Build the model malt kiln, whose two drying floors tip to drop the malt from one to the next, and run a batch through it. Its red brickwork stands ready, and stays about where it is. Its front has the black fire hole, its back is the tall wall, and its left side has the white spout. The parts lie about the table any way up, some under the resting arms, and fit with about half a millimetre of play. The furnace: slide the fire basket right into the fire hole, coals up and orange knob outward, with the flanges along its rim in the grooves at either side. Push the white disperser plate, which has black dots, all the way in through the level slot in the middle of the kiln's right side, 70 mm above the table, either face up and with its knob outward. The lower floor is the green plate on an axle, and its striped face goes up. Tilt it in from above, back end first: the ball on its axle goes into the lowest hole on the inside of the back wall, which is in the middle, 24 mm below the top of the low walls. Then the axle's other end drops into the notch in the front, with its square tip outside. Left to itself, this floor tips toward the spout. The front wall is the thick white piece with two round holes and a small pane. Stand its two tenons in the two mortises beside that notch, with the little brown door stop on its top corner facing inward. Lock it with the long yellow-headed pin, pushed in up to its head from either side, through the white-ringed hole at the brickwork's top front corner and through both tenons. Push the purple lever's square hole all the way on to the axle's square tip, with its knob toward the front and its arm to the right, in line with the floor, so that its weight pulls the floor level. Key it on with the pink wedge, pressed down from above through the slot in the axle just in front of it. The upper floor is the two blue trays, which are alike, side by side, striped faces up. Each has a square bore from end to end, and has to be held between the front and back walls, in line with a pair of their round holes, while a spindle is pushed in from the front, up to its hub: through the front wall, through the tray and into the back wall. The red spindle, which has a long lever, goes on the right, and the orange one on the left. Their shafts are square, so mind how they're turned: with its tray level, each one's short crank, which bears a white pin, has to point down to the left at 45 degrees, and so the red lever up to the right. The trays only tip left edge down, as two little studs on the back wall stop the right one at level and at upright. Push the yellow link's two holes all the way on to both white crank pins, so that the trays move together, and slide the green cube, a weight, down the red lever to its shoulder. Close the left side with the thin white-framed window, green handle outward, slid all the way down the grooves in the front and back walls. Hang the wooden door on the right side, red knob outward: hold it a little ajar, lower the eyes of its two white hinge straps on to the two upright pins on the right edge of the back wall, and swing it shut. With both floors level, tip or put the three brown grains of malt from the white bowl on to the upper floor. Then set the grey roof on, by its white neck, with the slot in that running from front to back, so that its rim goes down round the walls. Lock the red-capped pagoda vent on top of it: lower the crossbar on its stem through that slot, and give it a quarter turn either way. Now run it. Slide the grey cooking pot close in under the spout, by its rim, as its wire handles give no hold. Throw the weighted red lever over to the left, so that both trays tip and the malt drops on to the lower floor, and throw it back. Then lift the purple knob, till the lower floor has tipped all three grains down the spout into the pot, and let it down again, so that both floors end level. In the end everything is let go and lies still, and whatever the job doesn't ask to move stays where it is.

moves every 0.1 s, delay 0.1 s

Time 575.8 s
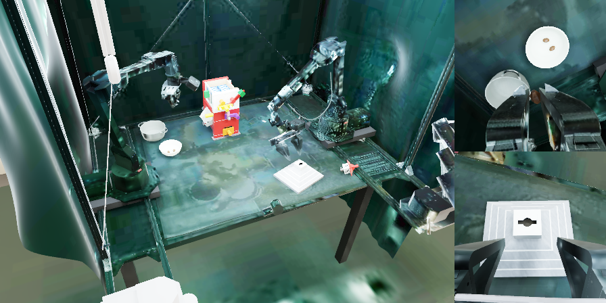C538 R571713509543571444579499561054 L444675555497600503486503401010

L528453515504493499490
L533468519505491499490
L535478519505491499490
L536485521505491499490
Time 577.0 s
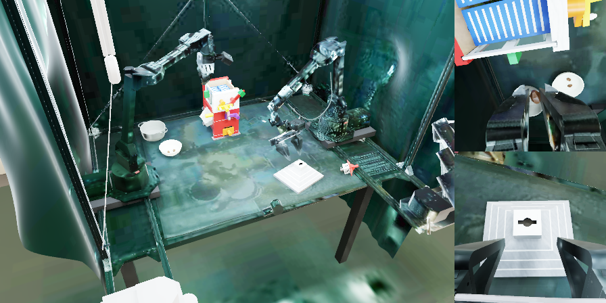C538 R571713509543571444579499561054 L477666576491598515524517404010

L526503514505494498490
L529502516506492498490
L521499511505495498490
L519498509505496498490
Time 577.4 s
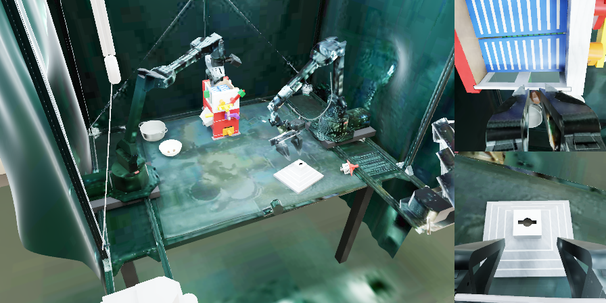C538 R571713509543571444579499561054 L485671582489598518531520407010

L518498511505495497490
L515498509504496498490
L508499505503498498490
L504501503503500498490
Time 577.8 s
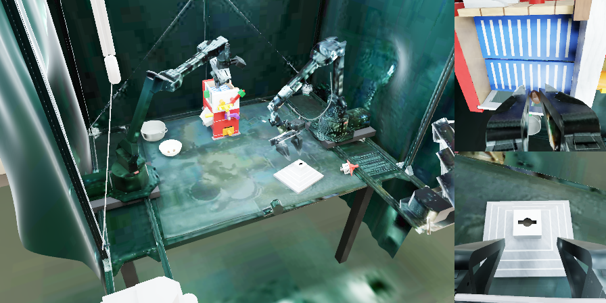C538 R571713509543571444579499561054 L489674585488597519535522409010

L502502502503500498490
L501500502502500498490
L500496501502500497490
L499495501502500497490
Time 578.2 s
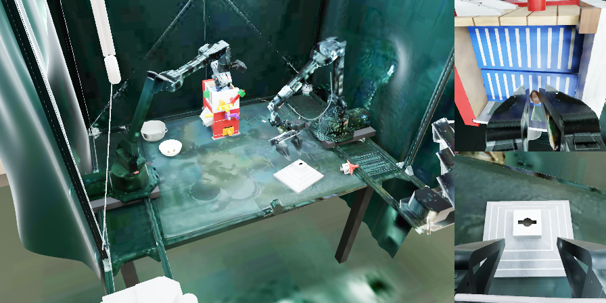C538 R571713509543571444579499561054 L490679586488597519534522409010

L500494502503500497490
L499492502503499497490
L498491503503499497490
L498491502503499498490
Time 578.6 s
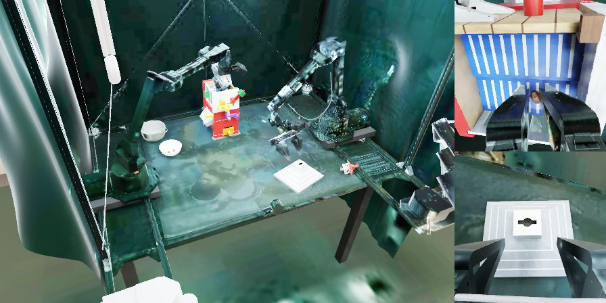C538 R571713509543571444579499561054 L490681586488597520534522409010

L497491502502499498490
L498490502502499498490
L498491502
L497491501
L498491502
L498491502
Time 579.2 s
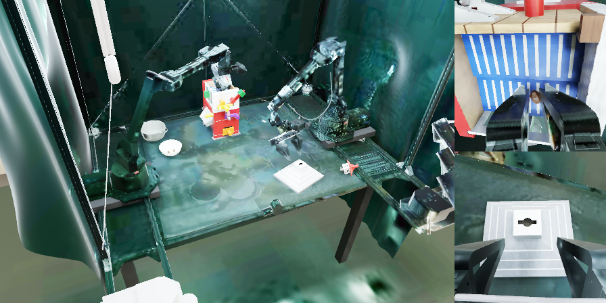C538 R571713509543571444579499561054 L490681586489597520534523409010

L497491501
L498492501
L500494499
L502497499
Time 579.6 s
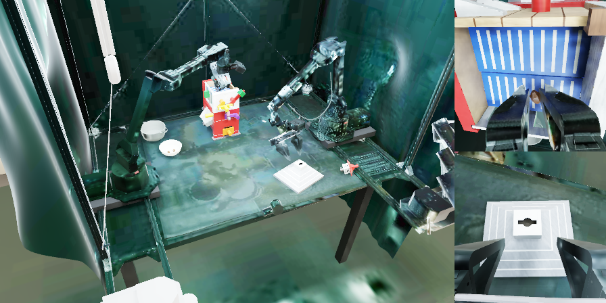C538 R571713509543571444579499561054 L489680587489597521535523409010

L502498499
L501498499
L501498499
L501499500500500500527
L501499500500500500527
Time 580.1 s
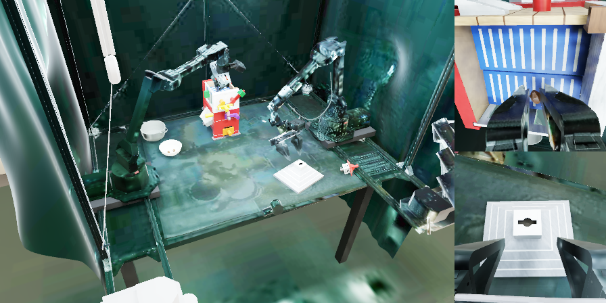C538 R571713509543571444579499561054 L489679586490597521536523409016

L502500499500500500520
hold
L502494498
L502487497
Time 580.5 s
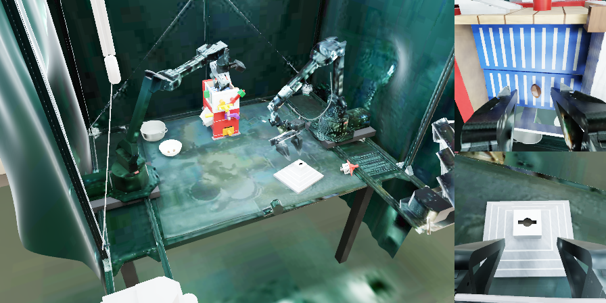C538 R571713509543571444579499561054 L489678586490597521536524410035

L503478494
L503473491499500500500
L494485491498493499500
L484501492497486498500
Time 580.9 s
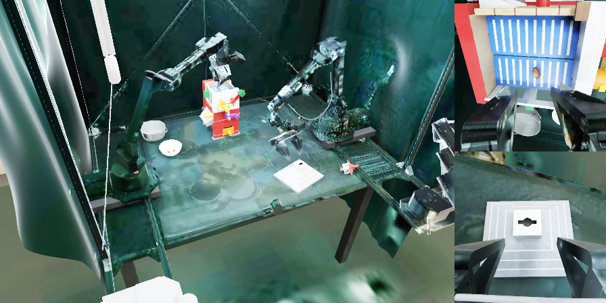C538 R571713509543571444579499561054 L489669584491597521540523411035

L475504492496481496500
L469499493496480495500
L467498491496480495500
L467499488496479496500
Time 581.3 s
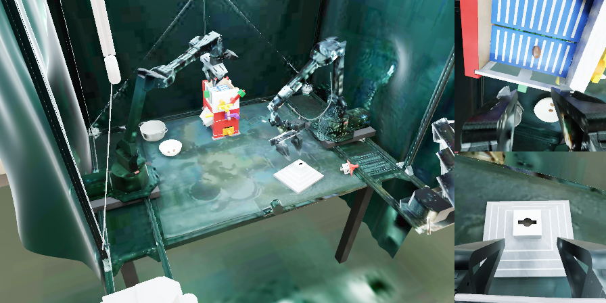C538 R571713509543571444579499561054 L480668580492598516561517423035

L468502484496480496500
L467504482496480496500
L467505480496480496500
L467506477496479497500
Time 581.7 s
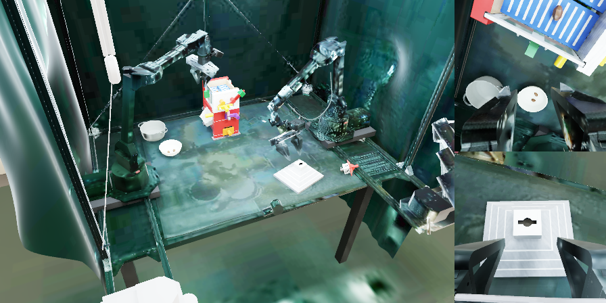C538 R571713509543571444579499561054 L469667574494599511580511440035

L467507475495479497500
L468509474495480497500
L469517474495481498500
L472525475495482498500
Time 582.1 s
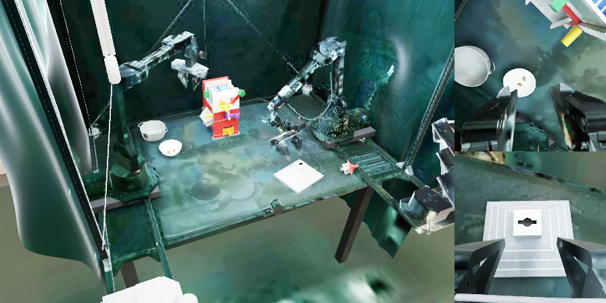C538 R571713509543571444579499561054 L459668564497600507593505463035

L479526481496487499500
L483531485496489499500
L485539485496490500500
L484544485496490500500
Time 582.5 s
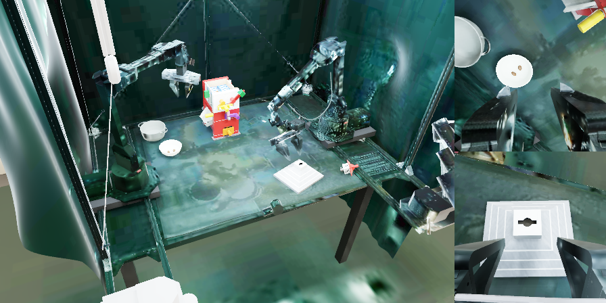C538 R571713509543571444579499561054 L453676557499600504597502477035

L485545485496491500500
L486546486496491500500
L486546486496491500500
L486547486496491501500
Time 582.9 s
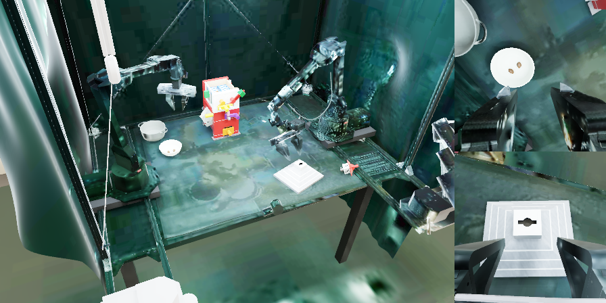C538 R571713509543571444579499561054 L448689552501600503599500488035

L487548486496492501500
L487548486496493501500
L487547486496493501500
L488543487496493501500
